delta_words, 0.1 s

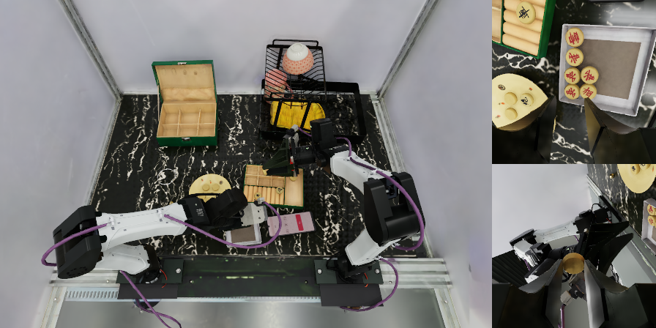R 55 759 427, -97 24 -1, 23 94 -25, 25. L -51 872 320, 45 82 35, 16 31 -94, 32. Camera 950, -1 86 51, 100 1 0

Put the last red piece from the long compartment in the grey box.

R left 30 up 42 near 29 tipaway 1 ccw 6 tipleft 14 close 10 L right 15 up 63 away 13 tipaway 1 ccw 3 tipright 25 open 40
